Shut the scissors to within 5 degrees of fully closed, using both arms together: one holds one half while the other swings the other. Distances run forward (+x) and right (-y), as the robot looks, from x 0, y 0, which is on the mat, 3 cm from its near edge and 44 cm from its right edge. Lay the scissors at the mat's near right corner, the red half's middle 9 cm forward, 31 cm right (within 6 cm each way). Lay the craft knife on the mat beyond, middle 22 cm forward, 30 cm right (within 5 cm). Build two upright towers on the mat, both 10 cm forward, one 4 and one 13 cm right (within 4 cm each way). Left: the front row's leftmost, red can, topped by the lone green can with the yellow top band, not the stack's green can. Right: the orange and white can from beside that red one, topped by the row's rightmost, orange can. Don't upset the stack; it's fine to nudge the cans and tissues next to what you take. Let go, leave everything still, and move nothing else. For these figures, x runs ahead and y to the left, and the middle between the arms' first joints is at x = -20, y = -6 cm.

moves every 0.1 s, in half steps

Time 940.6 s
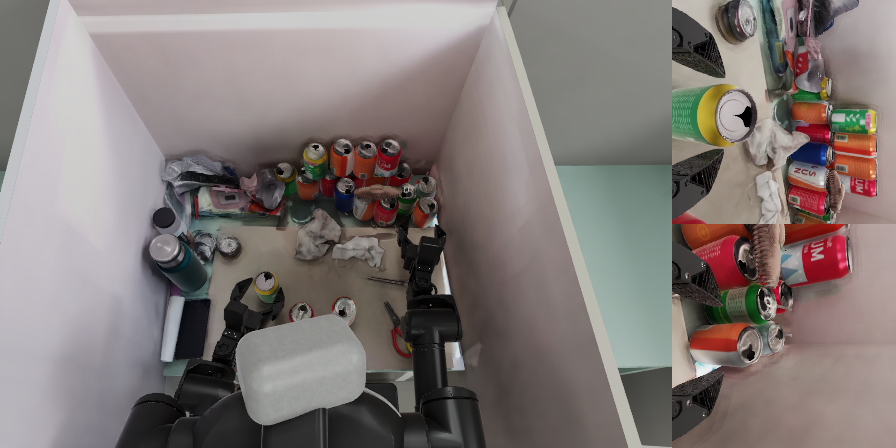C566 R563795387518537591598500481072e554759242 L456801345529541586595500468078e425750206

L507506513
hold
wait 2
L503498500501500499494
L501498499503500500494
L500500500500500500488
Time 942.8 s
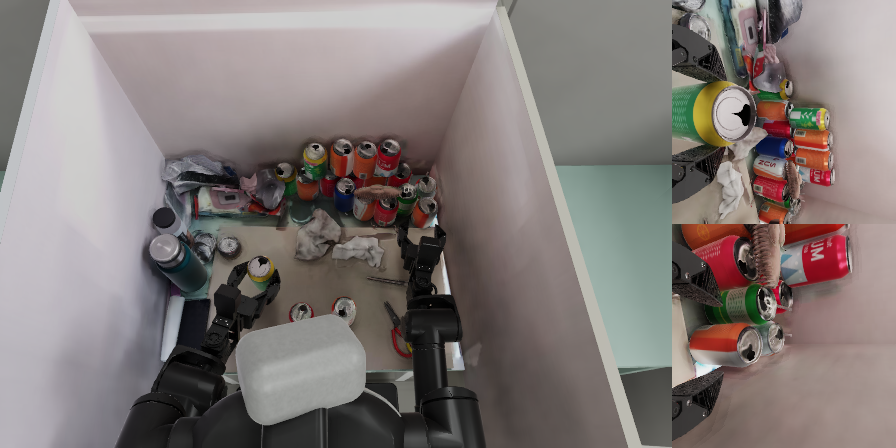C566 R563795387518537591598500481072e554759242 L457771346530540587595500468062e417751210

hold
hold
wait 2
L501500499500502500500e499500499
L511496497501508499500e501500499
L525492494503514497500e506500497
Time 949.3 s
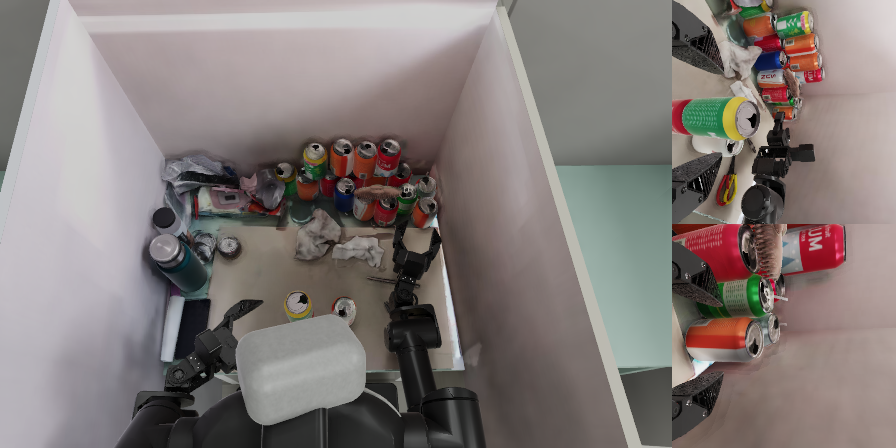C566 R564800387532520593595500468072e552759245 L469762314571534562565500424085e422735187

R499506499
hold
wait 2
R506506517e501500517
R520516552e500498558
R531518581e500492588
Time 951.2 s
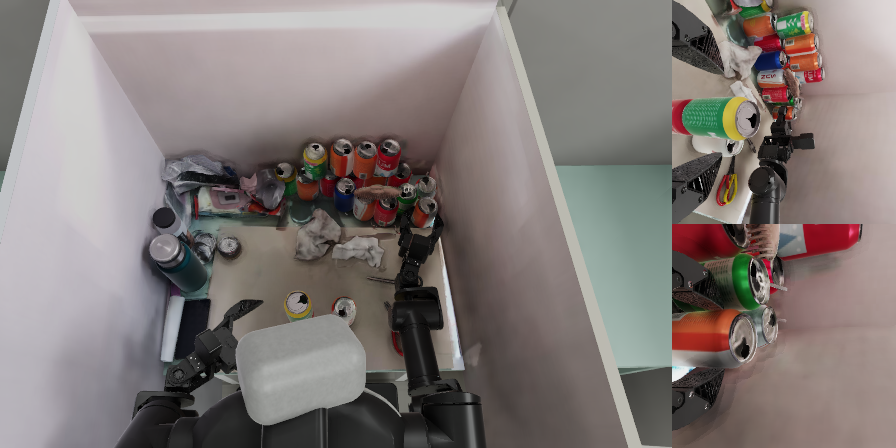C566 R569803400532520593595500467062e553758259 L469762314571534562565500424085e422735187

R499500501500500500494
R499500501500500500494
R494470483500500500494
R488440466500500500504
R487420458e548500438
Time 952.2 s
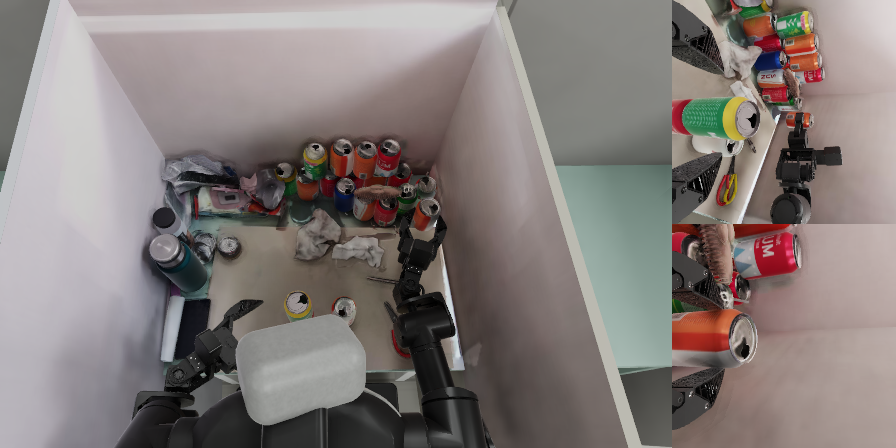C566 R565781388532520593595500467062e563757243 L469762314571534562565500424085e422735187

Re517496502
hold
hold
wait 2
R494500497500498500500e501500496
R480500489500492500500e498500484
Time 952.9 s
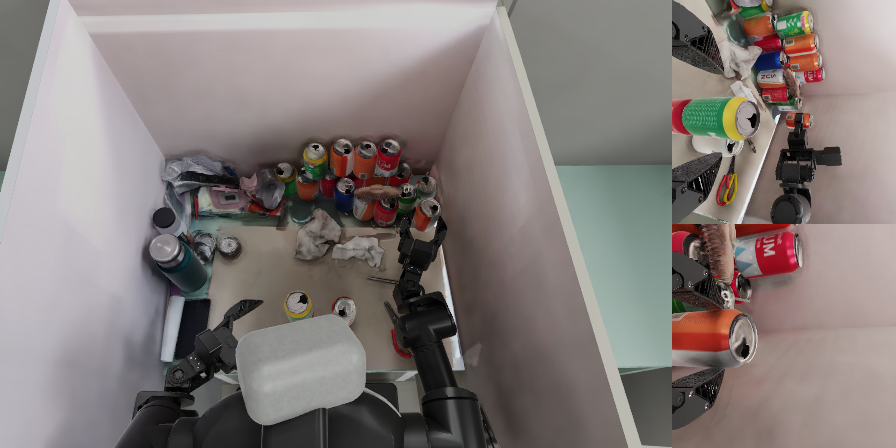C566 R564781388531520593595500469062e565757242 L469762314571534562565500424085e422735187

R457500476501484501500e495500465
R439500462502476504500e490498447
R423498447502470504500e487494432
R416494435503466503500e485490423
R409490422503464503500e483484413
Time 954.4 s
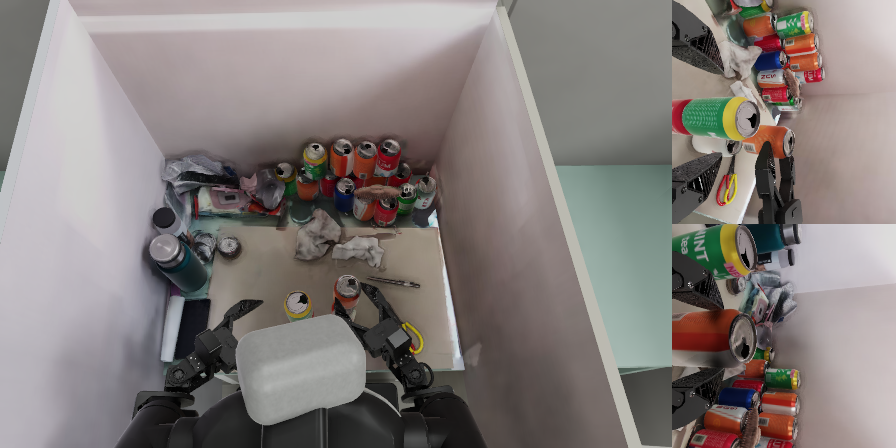C566 R507767328446520582583500555062e554736191 L469762314571534562565500424085e422735187

R488492469500490497500e494480480
R495496487e497492492
R501496499
hold
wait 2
R501514499e497502500
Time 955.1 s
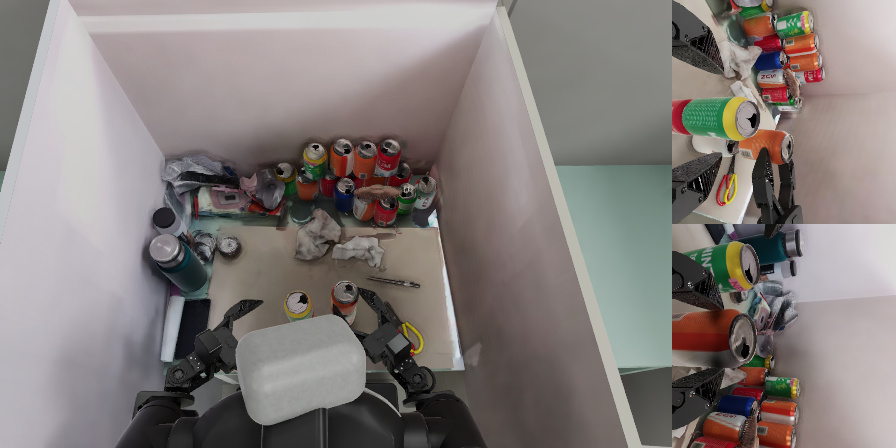C566 R506767326443520580582499558062e554734190 L469762314571534562565500424085e422735187

R503544497e497506506
R503558494e500510508
R503536497e500506506
R501508501
hold
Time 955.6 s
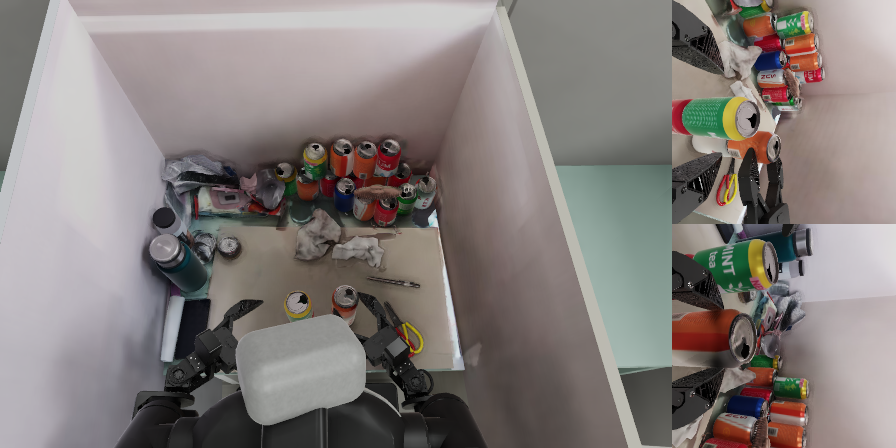C566 R506774325443520580582499558062e554735191 L469762314571534562565500424085e422735187

hold
hold
R500500500499500501523
R500500500499500501523
R500500500500500500519
R500500500501500499508
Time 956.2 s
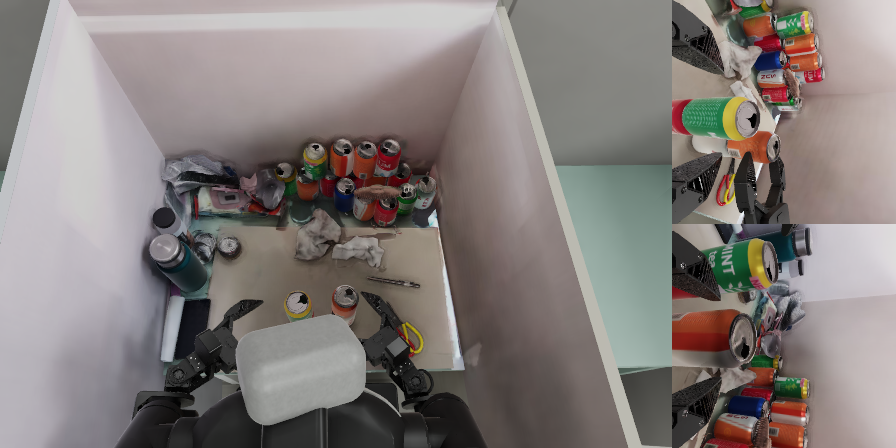C566 R506774325443520580582500558083e554735190 L469762314571534562565500424085e422735187

hold
hold
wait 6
R512494481499502501500e501480482
R543478439499508501500e504432446
R568462407500510500500e508390422
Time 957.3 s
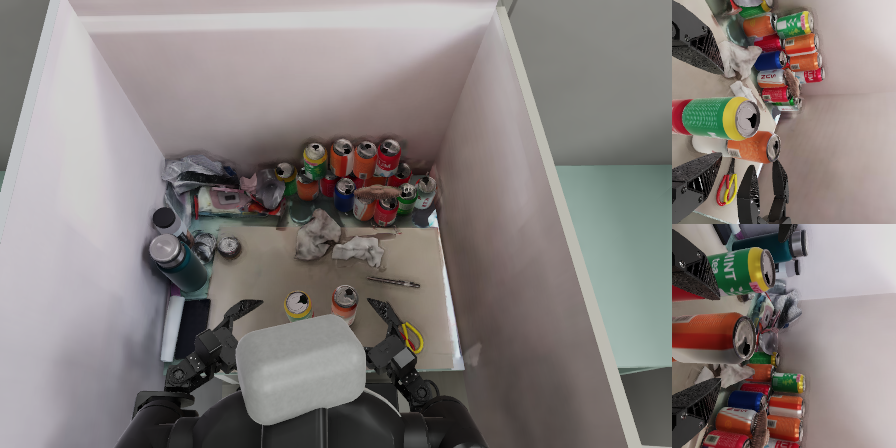C566 R511770318446519582583500555084e554729185 L469762314571534562565500424085e422735187

R558470418497508497500e507400438
R528490458e503448470
R505496489
hold
R500496500
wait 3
R501496501
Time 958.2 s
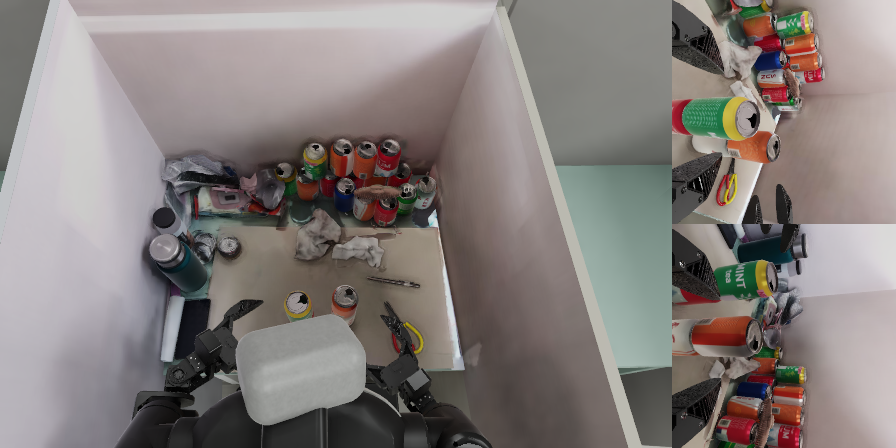C566 R517768310448521583585500553084e555717178 L469762314571534562565500424085e422735187

hold
hold
hold
hold
hold
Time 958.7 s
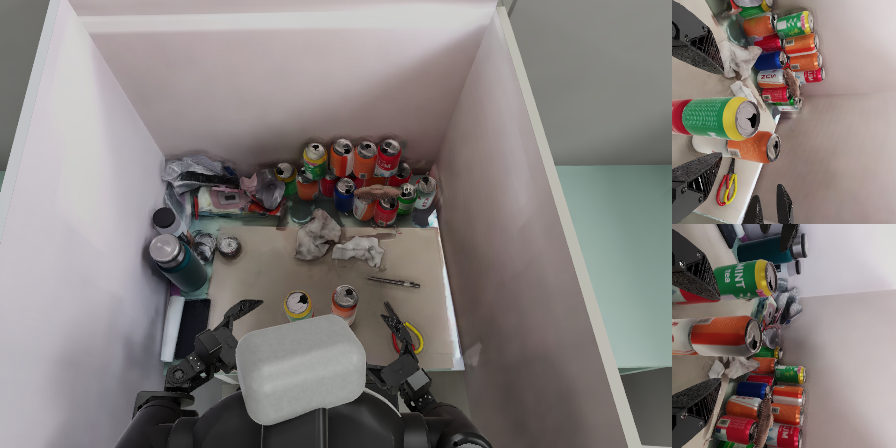C566 R517767310448521583585500553084e555717178 L469762314571534562565500424085e422735187

hold
hold
hold
hold
hold
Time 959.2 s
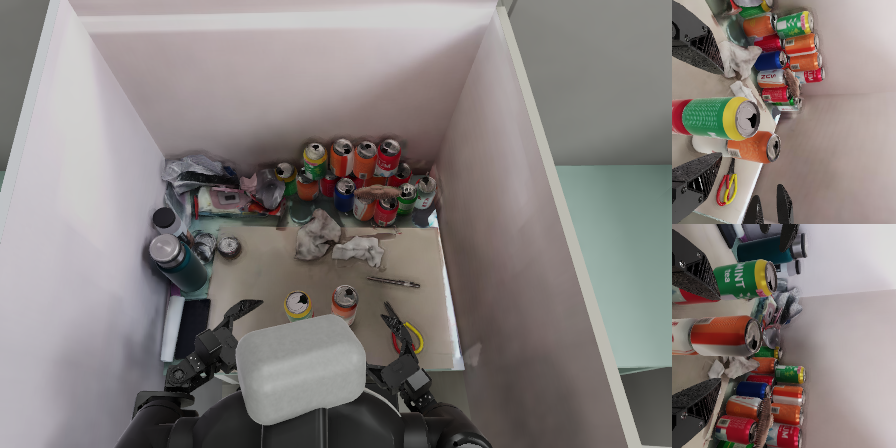C566 R517767310448521583585500553084e555717178 L469762314571534562565500424085e422735187

hold
hold
hold
hold
hold
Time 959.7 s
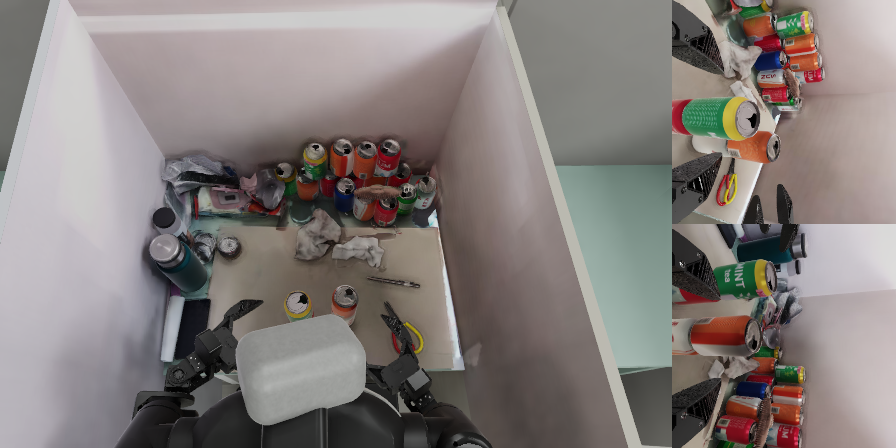C566 R517767310448521583585500553084e555717178 L469762314571534562565500424085e422735187

done
